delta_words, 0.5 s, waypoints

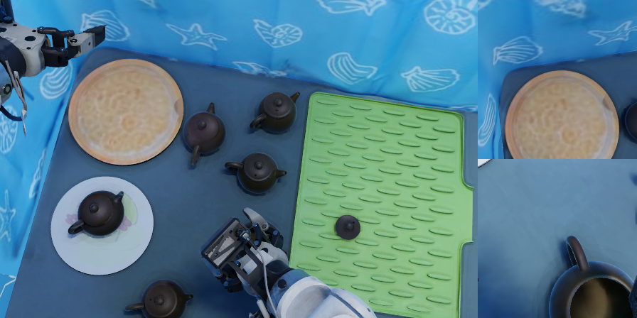R -20 811 123, -59 54 60, 69 -5 72, 96. L -240 585 380, 30 50 81, 95 -5 -32, 120. Camera 920, 0 95 30, 100 0 0

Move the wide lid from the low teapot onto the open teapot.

R left 124 up 14 away 35 tipnear 12 ccw 18 tipright 18 close 47 L left 1 tipaway 0
